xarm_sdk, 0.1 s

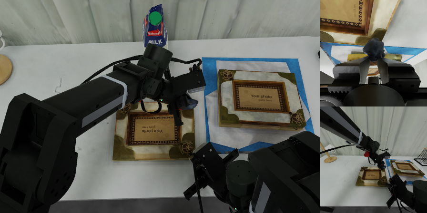R 332 -75 30, 66 55 -51, -64 77 0, 0. L 482 -61 67, 17 -62 -77, 98 21 5, 13. Camera 152 -5 702, 44 3 -90, 3 -100 -2
right.set_servo_cartesian([332.2, -75.0, 29.8, 179.5, 59.1, -140.6])
right.set_gripper_position(0)
left.set_servo_cartesian([481.5, -61.2, 67.2, 176.4, 39.6, 100.0])
left.set_gripper_position(135)

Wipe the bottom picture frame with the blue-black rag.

right.set_servo_cartesian([331.2, -80.3, 47.6, 179.3, 58.7, -140.8])
right.set_gripper_position(152)
left.set_servo_cartesian([462.6, -38.8, 68.4, 176.2, 39.7, 99.7])
left.set_gripper_position(0)
